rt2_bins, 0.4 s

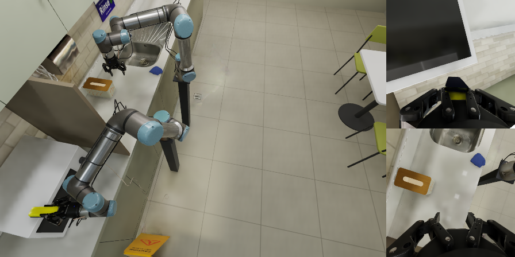R 373 73 309, -1 -1 -100, -95 -32 1, 79. L 355 985 321, 97 25 7, -26 92 28, 37. Camera -353 928 1293, 10 -47 -87, -98 -21 0

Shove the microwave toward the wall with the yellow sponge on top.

0 128 128 128 128 128 128 24 146 126 127 106 135 125 255
